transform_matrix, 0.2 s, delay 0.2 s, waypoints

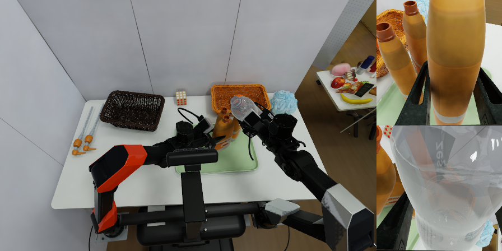R 292 -229 292, 92 30 -24, 38 -70 60, 73. L 264 -134 209, 39 -90 -18, -92 -40 -1, 37. Camera -131 -7 863, 56 0 -83, -4 -100 -2
right matrix: -0.015 0.383 0.924 0.292 0.646 -0.702 0.302 -0.229 0.764 0.601 -0.237 0.292; gripper: 0.073
left matrix: 0.066 -0.918 0.390 0.264 -0.167 -0.396 -0.903 -0.134 0.984 -0.006 -0.180 0.209; gripper: 0.037

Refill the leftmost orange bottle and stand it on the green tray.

right matrix: 0.065 0.409 0.910 0.301 0.343 -0.866 0.364 -0.270 0.937 0.288 -0.196 0.282; gripper: 0.033
left matrix: 0.105 -0.792 0.601 0.287 -0.144 -0.610 -0.779 -0.064 0.984 -0.005 -0.178 0.189; gripper: 0.000
